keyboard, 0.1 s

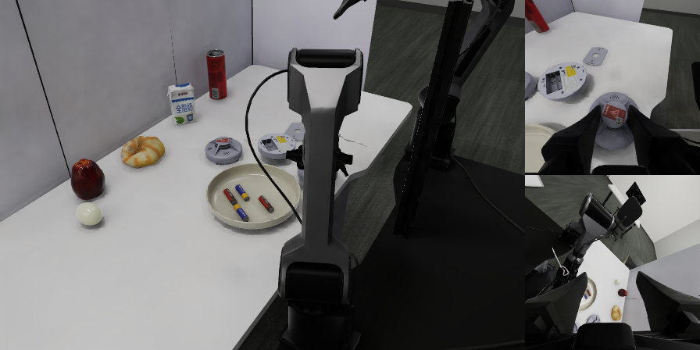R 101 203 772, -53 45 -72, -74 -67 12, 77. L 129 603 851, 10 65 75, 99 0 -13, 42. Camera 651, 0 60 80, 100 1 0

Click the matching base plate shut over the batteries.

L> f1 x23
